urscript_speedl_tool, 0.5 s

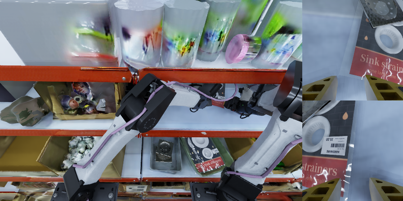R 422 540 495, -11 69 72, 92 34 -18, 31. L 262 519 520, 31 63 71, 94 -31 -14, 31. Camera 874, 1 72 70, 100 -2 0

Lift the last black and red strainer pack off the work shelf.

speedl(in_tool([0.000, 0.000, 0.001, 0.00, 0.00, 0.00]), a=5) # right
rq_move(169) # right
speedl(in_tool([0.034, 0.025, 0.055, -0.02, -0.02, -0.01]), a=5) # left
rq_move(169) # left
